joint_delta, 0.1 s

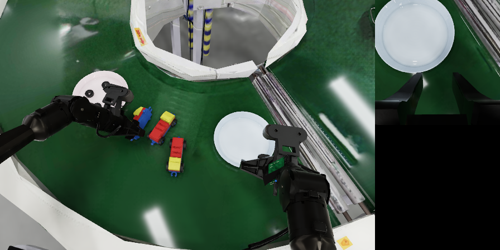R joints 6 96 -69 1 42 0, 406 -249 114, 46 5 -89, 11 -99 0, 37. L joints -15 115 -79 -22 41 10, 434 134 26, 29 -30 -91, 17 95 -26, 54. Camera 168 -115 748, 41 13 -90, 27 -96 -1

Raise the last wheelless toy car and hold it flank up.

R500500500500500500501 L505493501499508502501
